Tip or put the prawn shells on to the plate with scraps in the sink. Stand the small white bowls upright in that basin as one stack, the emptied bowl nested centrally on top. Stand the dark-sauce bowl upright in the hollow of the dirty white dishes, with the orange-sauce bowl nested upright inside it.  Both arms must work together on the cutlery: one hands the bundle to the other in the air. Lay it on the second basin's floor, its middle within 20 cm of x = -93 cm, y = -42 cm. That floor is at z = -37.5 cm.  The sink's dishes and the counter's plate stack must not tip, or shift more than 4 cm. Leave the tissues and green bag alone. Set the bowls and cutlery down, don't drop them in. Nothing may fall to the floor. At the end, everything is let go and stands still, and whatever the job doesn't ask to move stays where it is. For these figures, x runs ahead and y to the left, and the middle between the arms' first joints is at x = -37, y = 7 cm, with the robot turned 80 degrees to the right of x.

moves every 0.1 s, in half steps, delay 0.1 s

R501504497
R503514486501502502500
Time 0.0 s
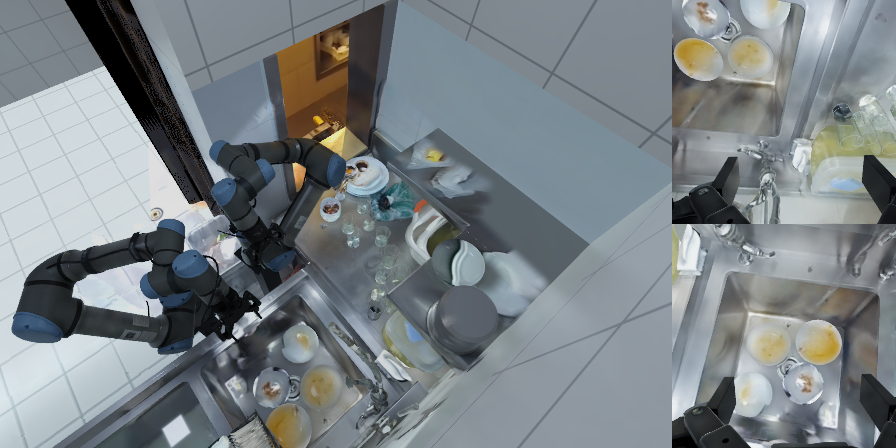C559 R438779321537587468435500424088 L452780381539587470564498577087

R505532471502506503500
R507552451503508505500
R503570434505510504500
R498586414506512506500
R485600398508514505500
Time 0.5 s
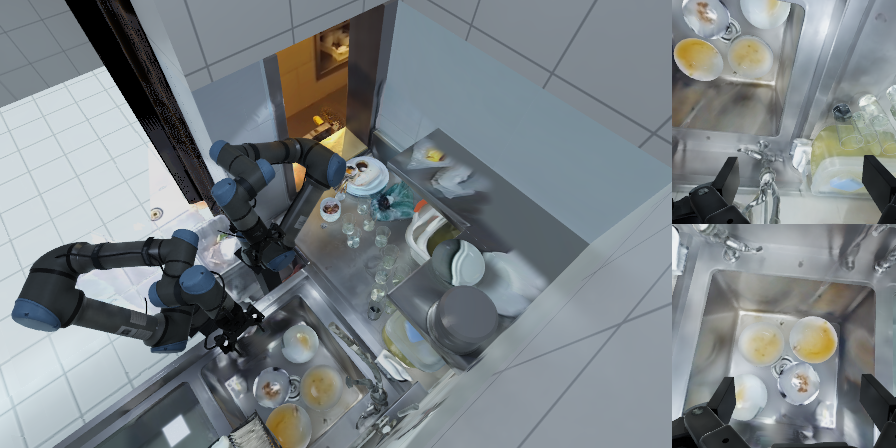C559 R438790309533589468430500428088 L452780381539587470564498577087

R470612382508516505500
R449622371508516502500
R429630365508518502500
R405636364509518499500
R380638370508518497500
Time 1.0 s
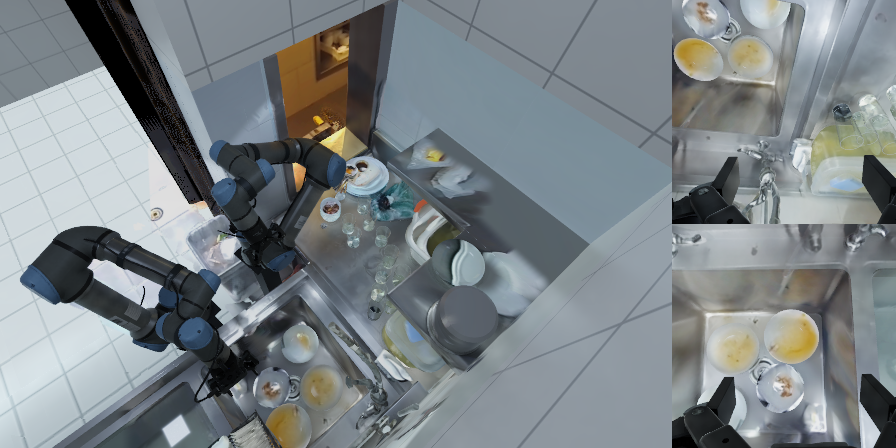C559 R426818281527592470421503438088 L452780381539587470564498577087

R357636382507518496500
R339634398505518497500
R326626419504518495500
R321618441500518493500
R322606466499516491500
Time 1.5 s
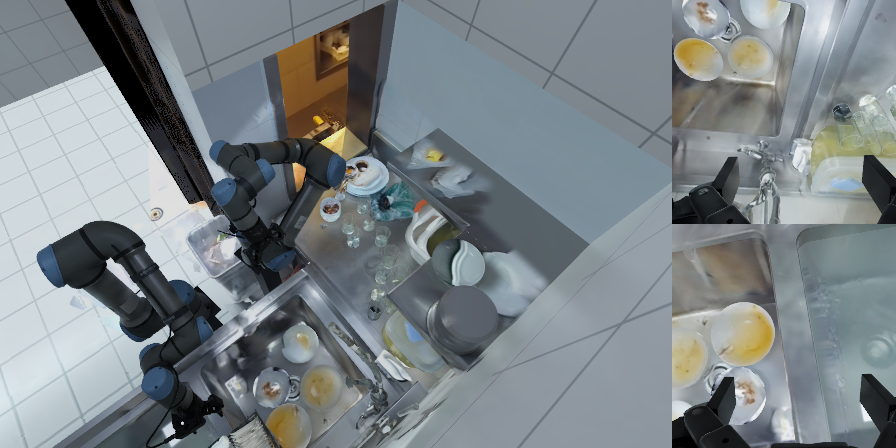C559 R390847259526592470414508450088 L452780381539587470564498577087

R331596486497516492500
R343582502498514494500
R360568515497514495500
R384554522497510495500
R407542525495510496500
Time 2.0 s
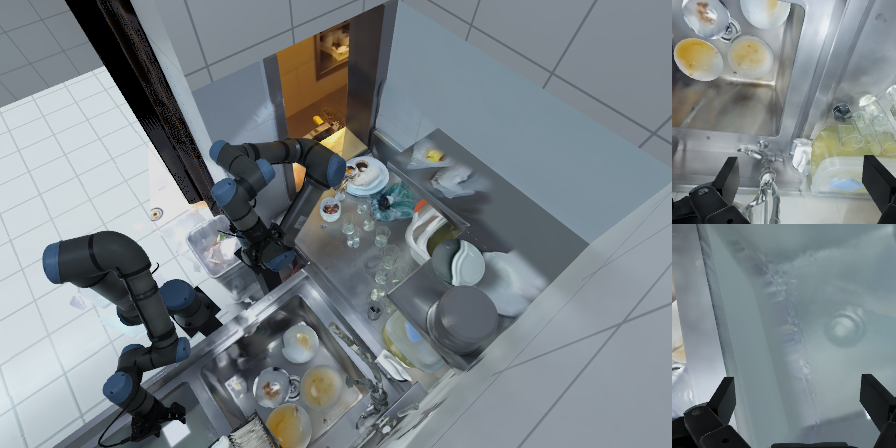C559 R356865259527590465409512460088 L452780381539587470564498577087

R433530521496506498500
R459518514
R483508506
R497502502
hold
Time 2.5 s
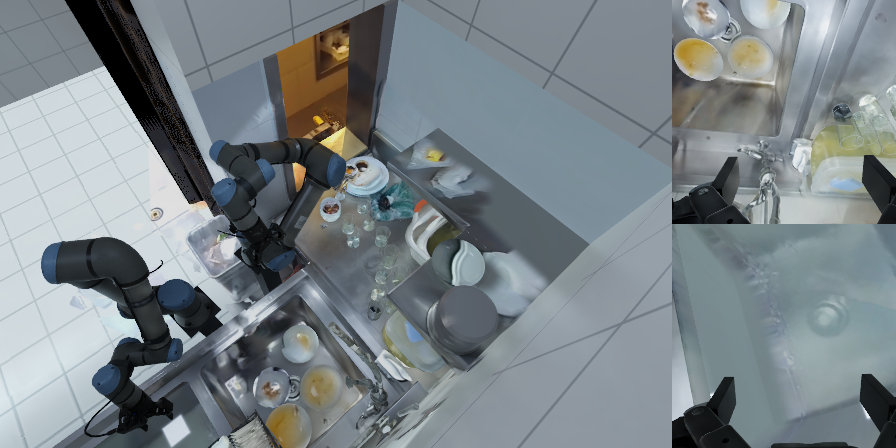C559 R347870262527589463408512462088 L452780381539587470564498577087

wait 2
L501494497
L503476486492498498500
L508450471483494496500
L513420454475490494500
L519392443468486494500
L520364431461484494500
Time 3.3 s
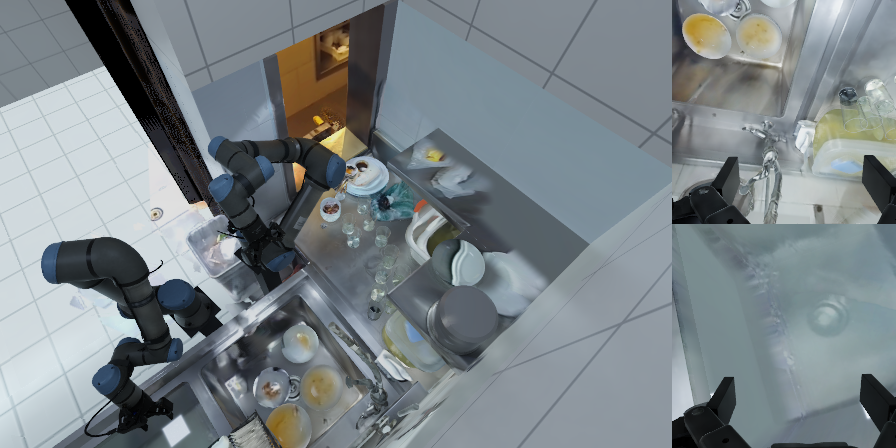C559 R347870262527589463408512462088 L455767374543581461560506580087

L523338424451480493500
L524314418445478495500
L526292417437476495500
L525272420432476498500
L526256429428474498500
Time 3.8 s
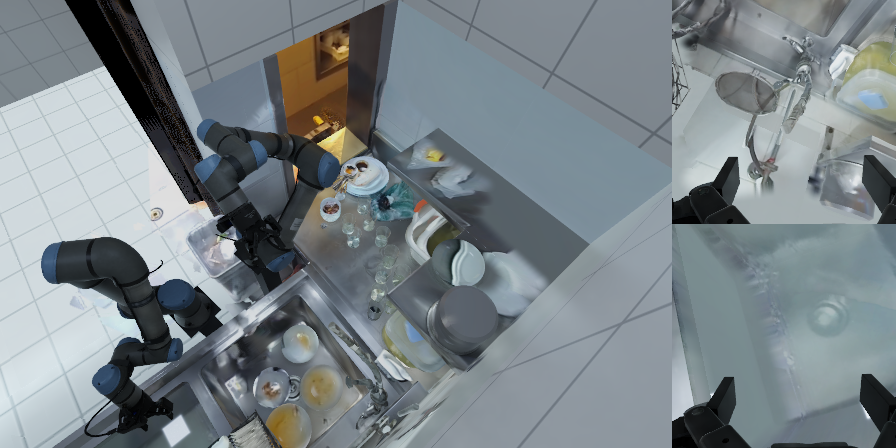C559 R347870262527589463408512462088 L460725356555556438547540579087

L525244439423474501500
L524236452418474502500
L525232468415474504500
L522232486412476506500
L520238506412476506500
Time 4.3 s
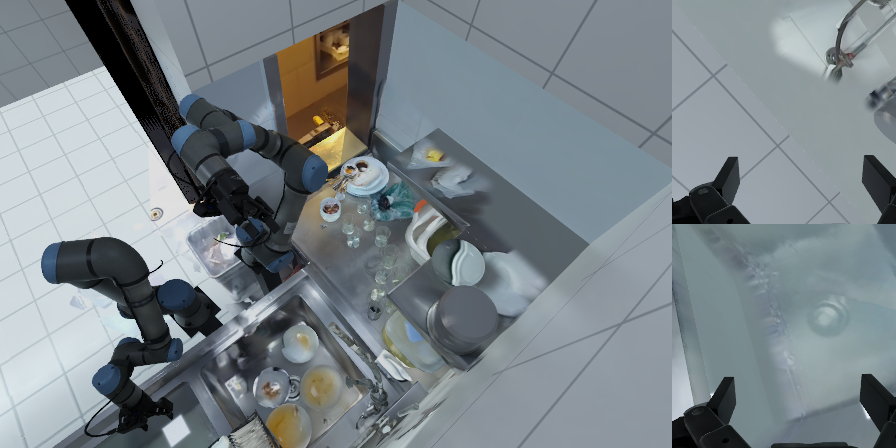C559 R347870262527589463408512462088 L466665346568513428532583546087

L519248526409478506500
L516264544411478504500
L511284559411482504500
L508306573413482505500
L507328586415484504500
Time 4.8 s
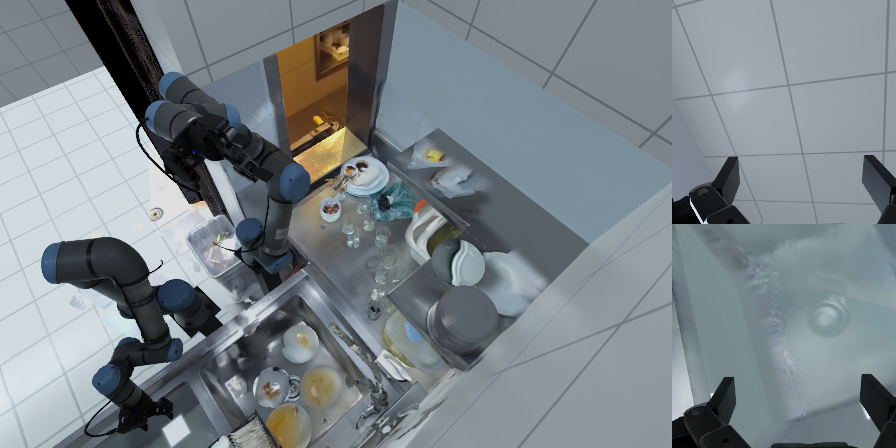C559 R347870262527589463408512462088 L470613357579471447525596485087

L502354593418484502500
L501378599425486500500
L495402598431486499500
L492422595437488497500
L490440589443488496500
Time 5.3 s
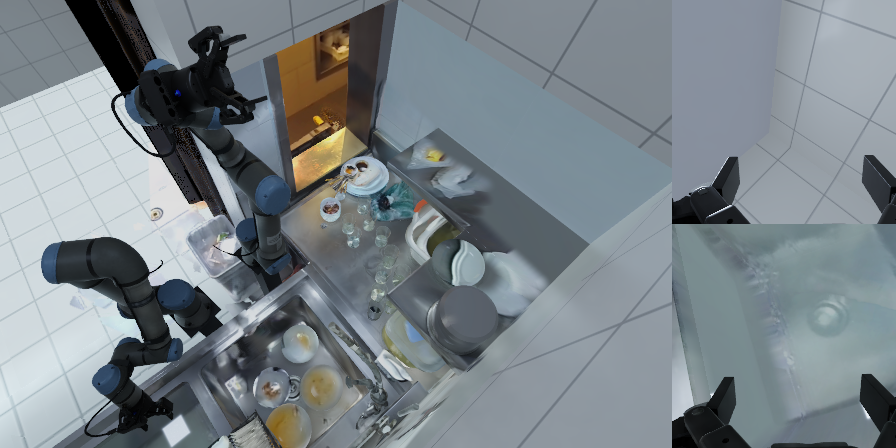C559 R347870262527589463408512462088 L470586379584449481530572437087

L490456582450490496500
L489470569457490496500
L489480557467492497500
L491486541475494497500
L495492527485498498500
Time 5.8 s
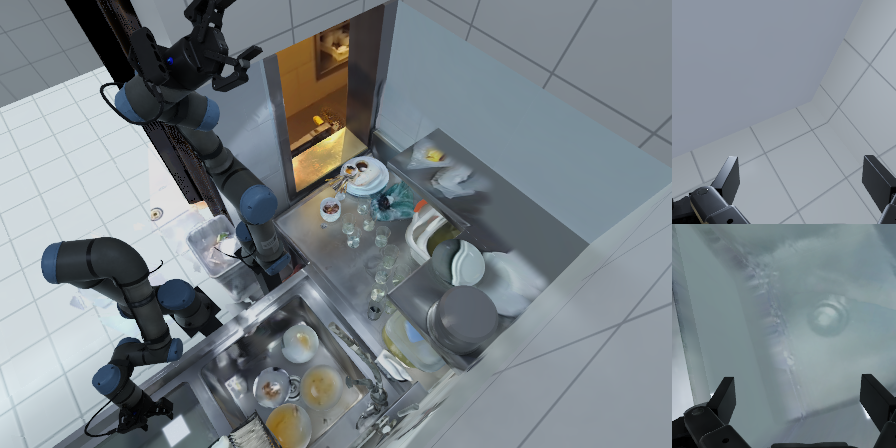C559 R347870262527589463408512462088 L468579394583444504536548420087

L496498509493500500500
hold
hold
hold
hold
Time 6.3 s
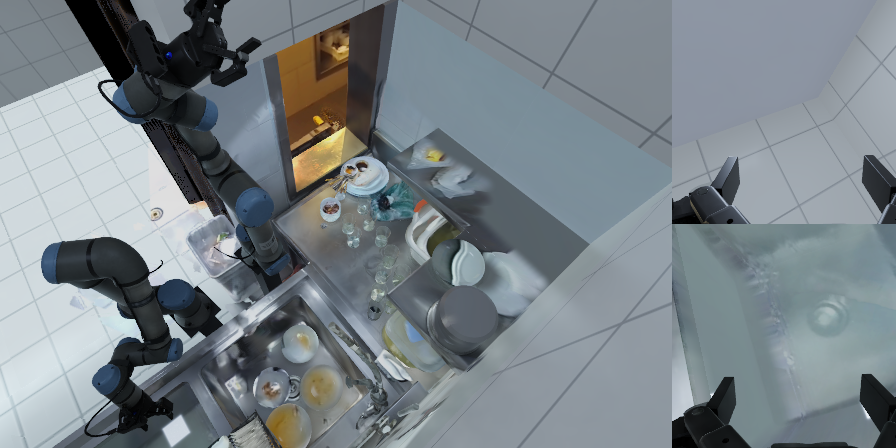C559 R347870262527589463408512462088 L468578395583444506536546419087

L517502523495496503500
L560512583481490512500
L620536670461482525500
L674576752444474538500
L629564686459480528500
L640602707454476536500
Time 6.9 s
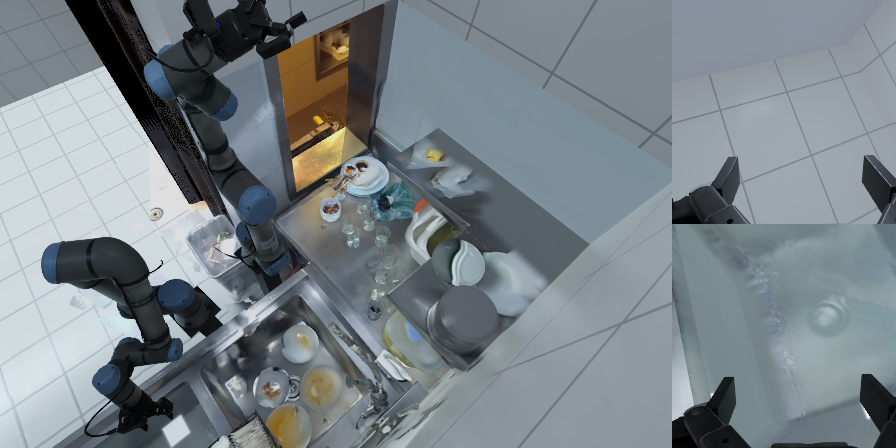C559 R347870262527589463408512462088 L493589432589466531541529413087

L651652743446468549500
L633638714451472543500
L613666701456468547500
L603704700454466555500
L590684675460472549500
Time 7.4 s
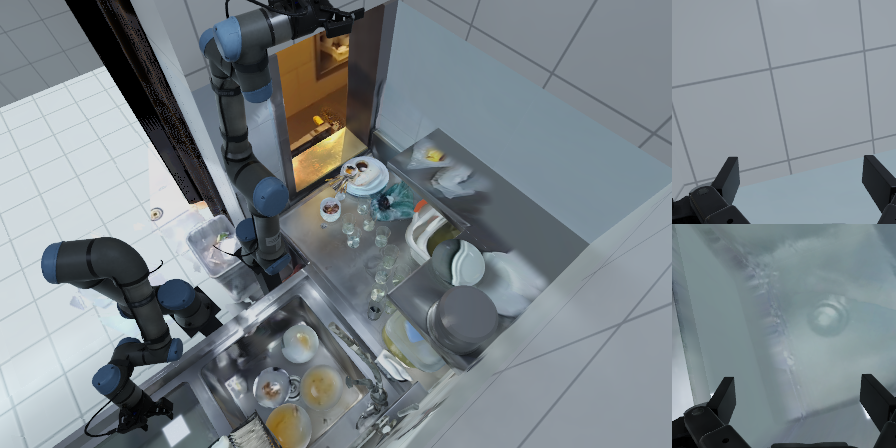C559 R347870262527589463408512462088 L521623478582514555554515417087

L561676641466476547500
L541676621471476547500
L542706634466472555500
L520632580479484534500
L508556531491494515500
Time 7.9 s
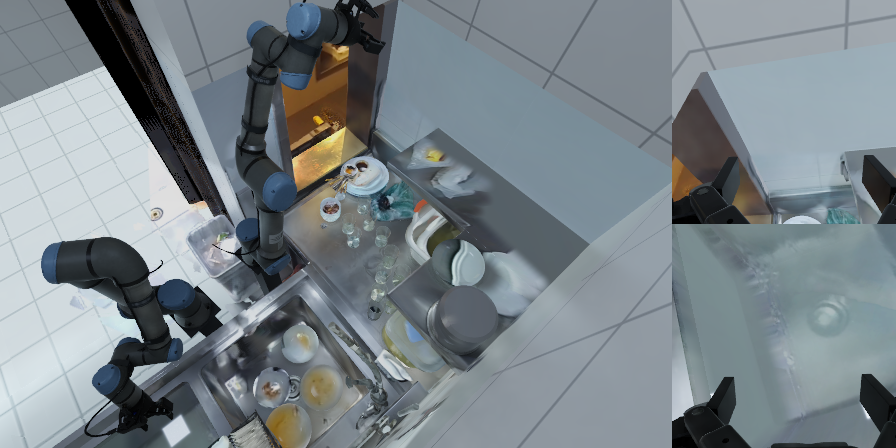C559 R347870262527589463408512462088 L531662506559554561563516424087

L502516511
hold
hold
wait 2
L503502501
L508510509
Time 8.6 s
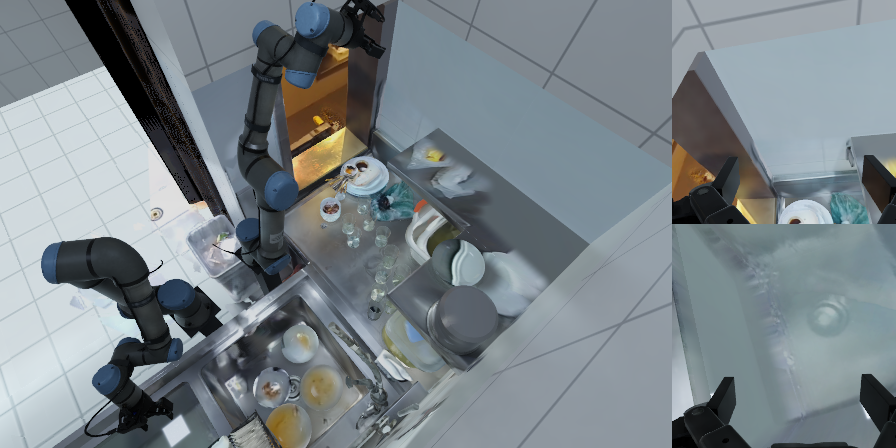C559 R347870262527589463408512462088 L531664508557555560563517424087

L518524522500500504500
L529538534500500507500
L541554545499500510500
L549572554498500511500
L556590562499500513500
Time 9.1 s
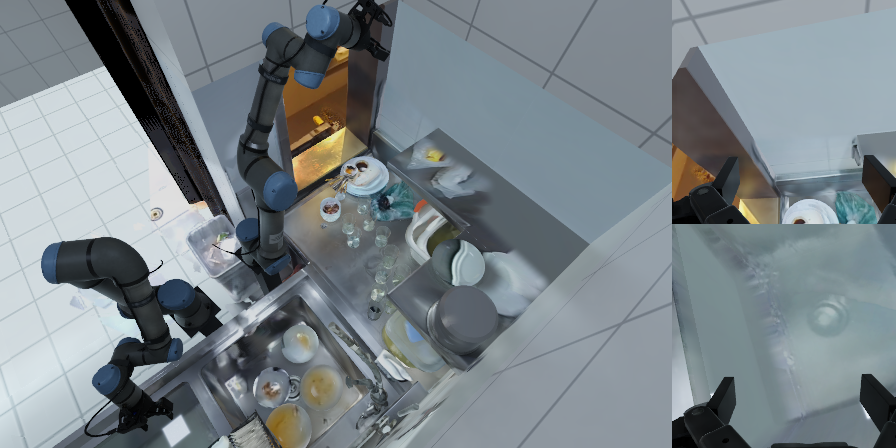C559 R347870262527589463408512462088 L538673515554559560562520424087

L556606566500500514500
L556622566498500515500
L553638566498500515500
L551656562497502518500
L545674559498502520500
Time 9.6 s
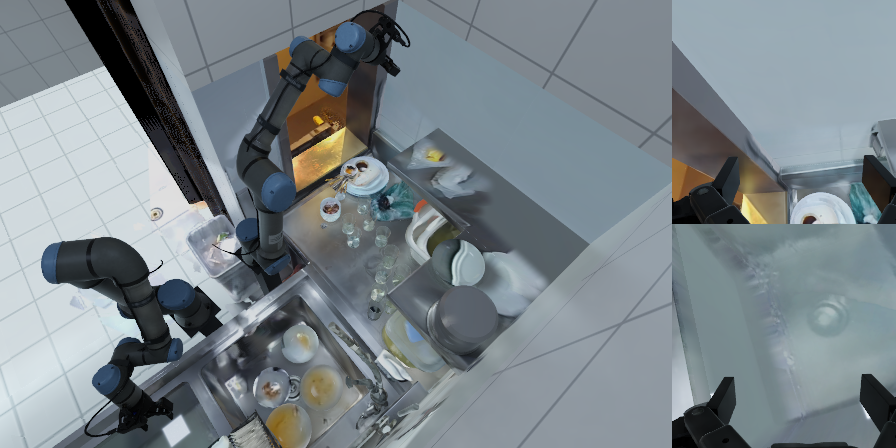C559 R347870262527589463408512462088 L551702531547566559559526424087

L537686550498502520500
L527700542498502520500
L515708531498502520500
L501714521497502521500
L488716507497502521500
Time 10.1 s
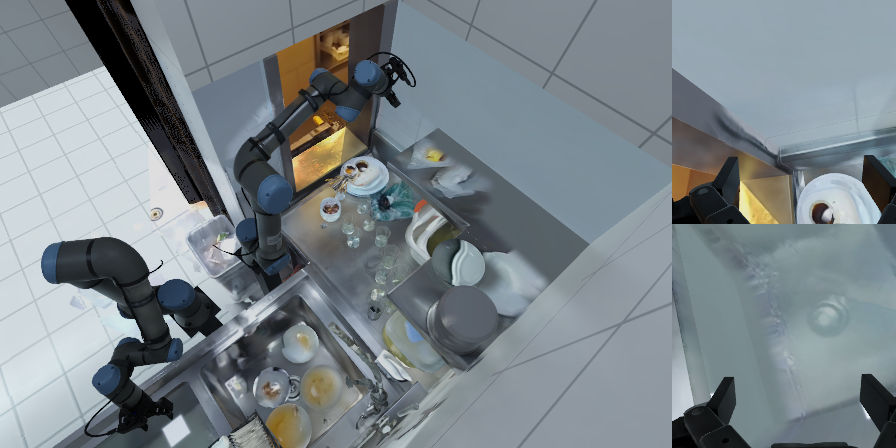C559 R347870262527589463408512462088 L556747540537573557553534423087

L476716496497504521500
L464714485498504520500
L453706475498504520500
L444696467498504520500
L437684460497504518500
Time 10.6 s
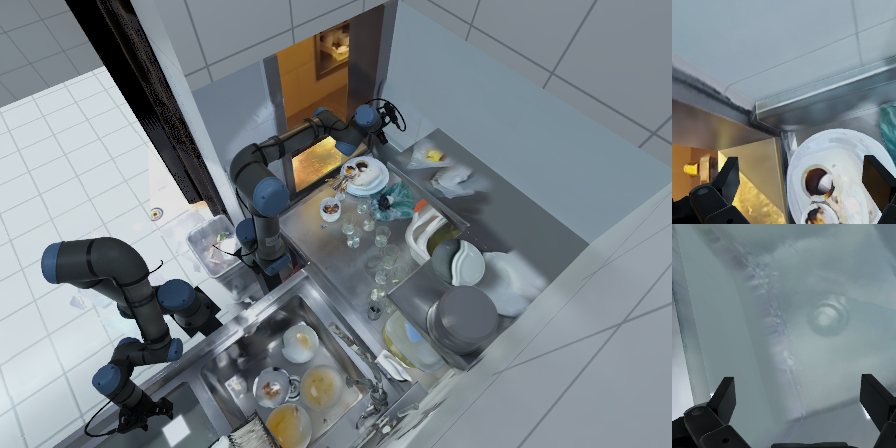C559 R347870262527589463408512462088 L547795537526579555545540421087

L432668456496504517500
L430650452498502515500
L430632452498502515500
L435614453499502513500
L442594456498504511500
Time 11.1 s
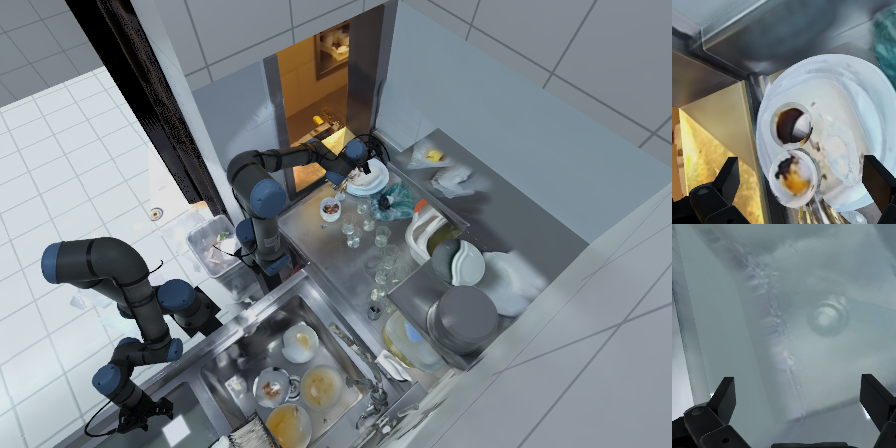C559 R347870262527589463408512462088 L532829527517583553538544419087

L451574464498502508500
L463552471499502506500
L478530483
L490512492
L497504499
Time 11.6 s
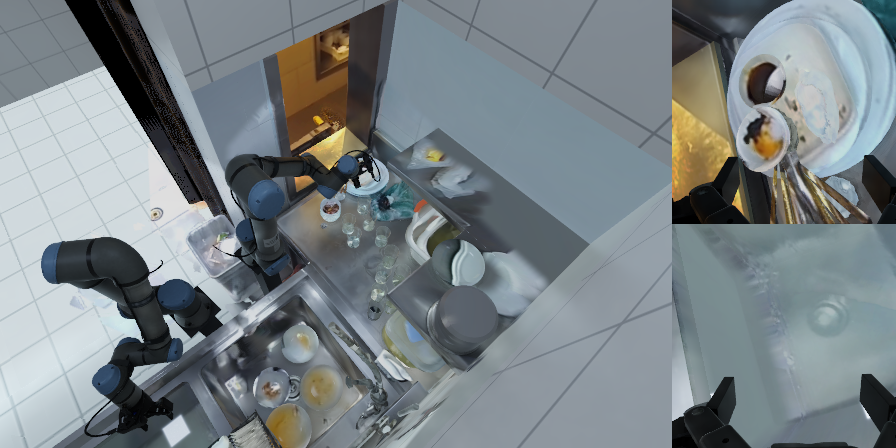C559 R347870262527589463408512462088 L524840521515584552535545418087

hold
hold
hold
L503508508497496499484
L508514516494492499484
L508512516496492500485
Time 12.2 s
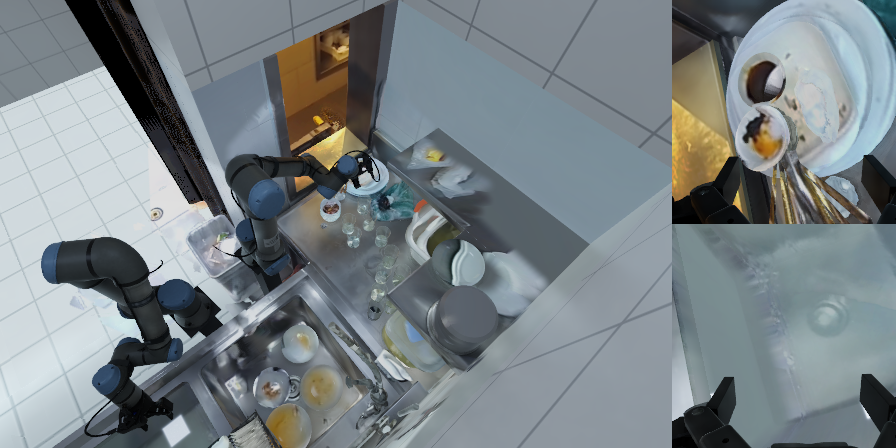C559 R347870262527589463408512462088 L525841522514585551537543418071

L509512518497492499483
L509514518496492498483
L510512515496494498484
L508510516496494498483
L510514520494492499484
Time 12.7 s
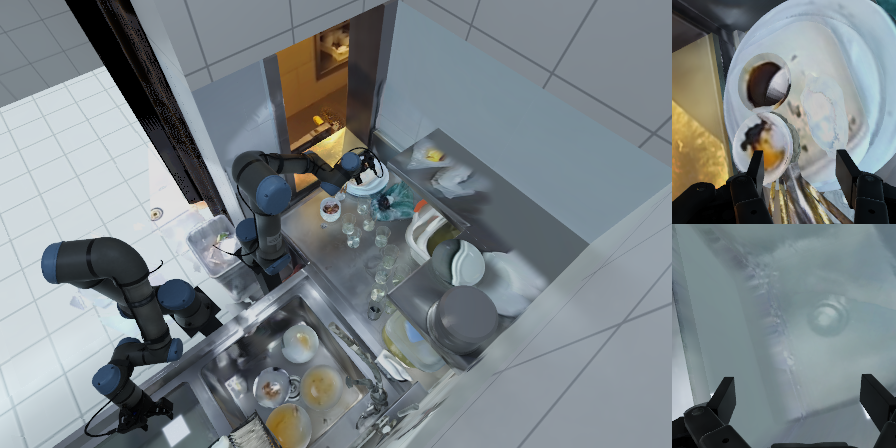C559 R347870262527589463408512462088 L526844525512586549542541419054

L508512516496492498485
L508512516494492499484
L508514516496494498485
L508514516496494498485
L503516512497496499492
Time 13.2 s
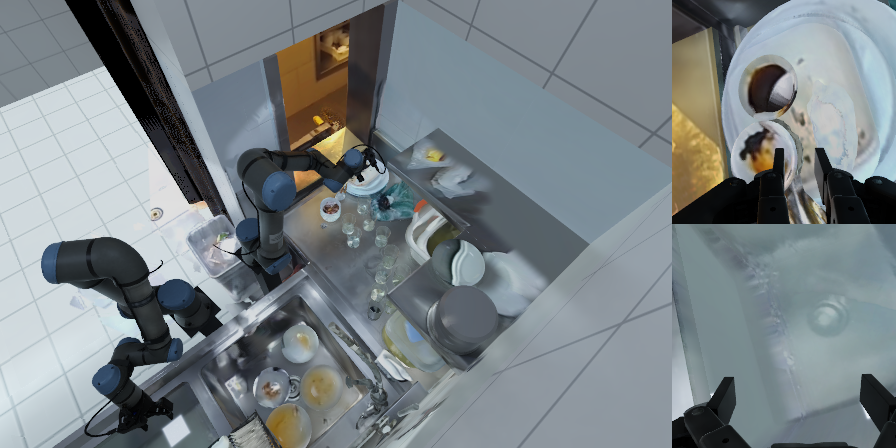C559 R347870262527589463408512462088 L528847529511588547547537420023

L500514512497496499492
L500518512497496499492
L498516508
L497516507
L496514505
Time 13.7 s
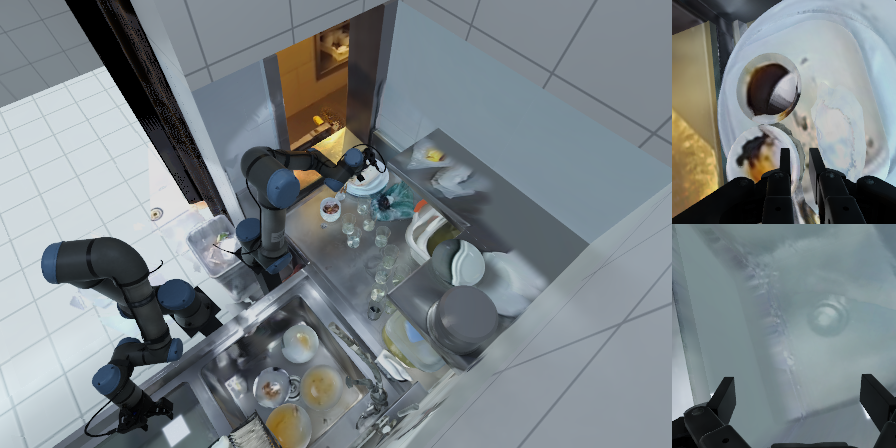C559 R347870262527589463408512462088 L528850531510588546549536420015

L497512502
L497510502
L498508501
L500504500
L500502500500500500484
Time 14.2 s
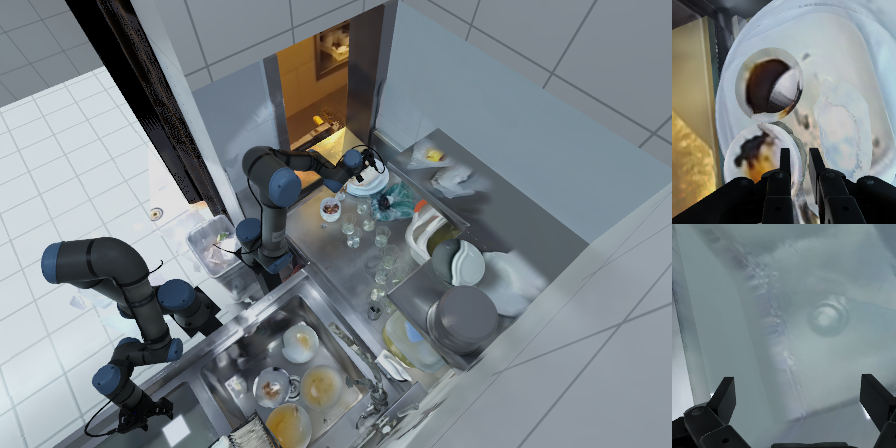C559 R347870262527589463408512462088 L527852532510588546549536420015

L500502500500500500484
L500502500500500500485
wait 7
L503492501
L504484502
L505476504
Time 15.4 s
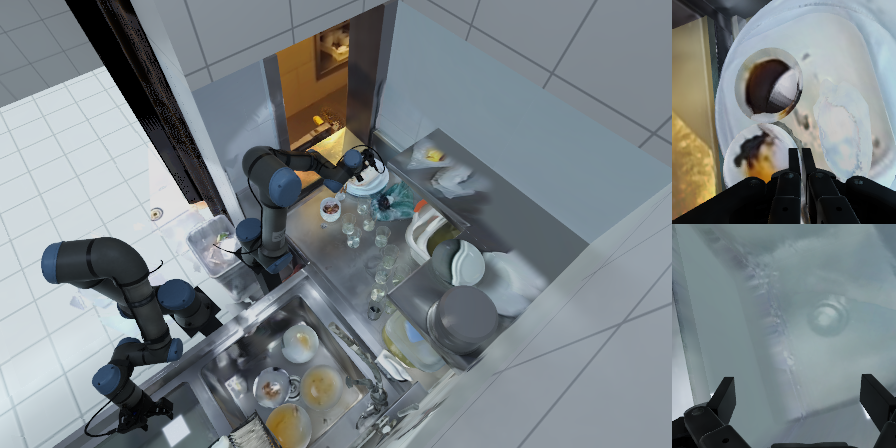C559 R347870262527589463408512462088 L527852532510589546549536420004

L508472505
L508472505
L509472506
L506478506
L504486502
